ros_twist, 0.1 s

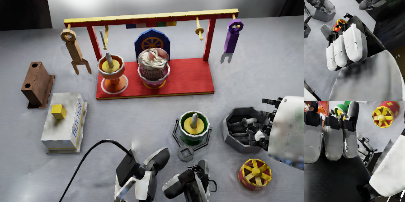R 349 -196 89, 3 -1 -100, -50 -86 0, 73, tips 40 124 70, 44 24 78, 27 74 5, 40 74 -9, 51 73 -27. L 335 -14 58, 74 -27 -62, -34 -94 1, 49, tips 34 -110 71, 35 -35 74, 12 -75 5, 24 -76 -10, 38 -78 -26. Camera 168 25 491, 56 3 -82, -2 -100 -5

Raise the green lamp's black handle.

right_twist: {linear: {x: 0.000, y: 0.000, z: 0.000}, angular: {x: 0.02, y: 0.01, z: 0.02}}
right_gripper: {position: 0.072}
right_thumb: {thumb_x: 0.000, thumb_y: 0.000, thumb_z: 0.000}
right_index: {index_x: 0.000, index_y: 0.000, index_z: 0.000}
right_middle: {middle_x: 0.000, middle_y: 0.000, middle_z: 0.000}
right_ring: {ring_x: 0.000, ring_y: 0.000, ring_z: 0.000}
right_little: {little_x: 0.000, little_y: 0.000, little_z: 0.000}
left_twist: {linear: {x: 0.056, y: -0.014, z: -0.057}, angular: {x: -0.02, y: 0.00, z: -0.03}}
left_gripper: {position: 0.046}
left_thumb: {thumb_x: 0.000, thumb_y: 0.000, thumb_z: 0.000}
left_index: {index_x: 0.000, index_y: 0.000, index_z: 0.000}
left_middle: {middle_x: 0.000, middle_y: 0.000, middle_z: 0.000}
left_ring: {ring_x: 0.000, ring_y: 0.000, ring_z: 0.000}
left_little: {little_x: 0.000, little_y: 0.000, little_z: 0.000}
